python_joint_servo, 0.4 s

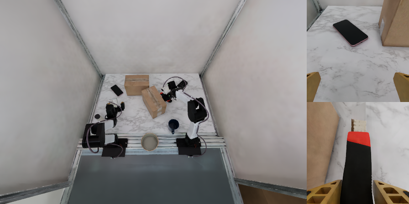R joints 20 109 76 -32 -10 -18, 412 -133 68, 33 30 -89, 63 -78 -3, 38. L joints 4 75 12 40 -2 1, 337 325 87, 91 7 -40, 7 -100 -1, 93. Camera -157 1 984, 49 -1 -87, -1 -100 1
right.servo_j([0.345, 1.907, 1.328, -0.560, -0.182, -0.311])
right.gripper.move(0.038)
left.servo_j([0.074, 1.318, 0.206, 0.699, -0.027, 0.021])
left.gripper.move(0.093)

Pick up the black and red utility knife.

right.servo_j([0.341, 1.748, 1.448, -0.747, -0.209, -0.329])
right.gripper.move(0.000)
left.servo_j([0.139, 1.203, 0.307, 0.349, 0.114, 0.206])
left.gripper.move(0.086)
